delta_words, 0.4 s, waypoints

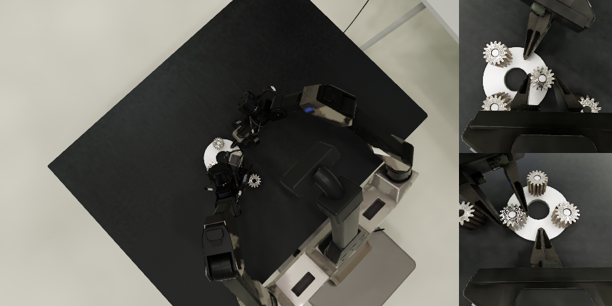R -6 1128 178, -60 56 -57, -69 -1 72, 0. L 6 1115 124, 19 72 67, 96 0 -27, 43. Camera 1145, -2 99 13, 100 2 0

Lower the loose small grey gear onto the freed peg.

R right 1 down 4 near 1 tipright 2 L down 2 near 1 tipaway 1 open 21
